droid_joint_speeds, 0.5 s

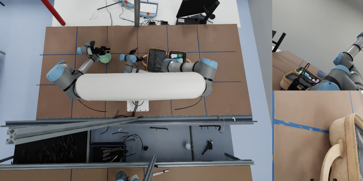R joints 24 -17 50 -123 79 71, 491 -71 46, 16 -76 -63, -8 -64 76, 34. L joints -56 -121 -52 -249 -125 -77, 499 298 297, -1 -100 0, -87 1 50, 57. Camera -175 29 1620, 18 0 -98, -3 -100 0

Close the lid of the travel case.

[0.00, 0.00, 0.00, 0.00, 0.00, 0.00, 0.61, 0.00, 0.00, 0.00, 0.00, 0.00, 0.00, 0.35]
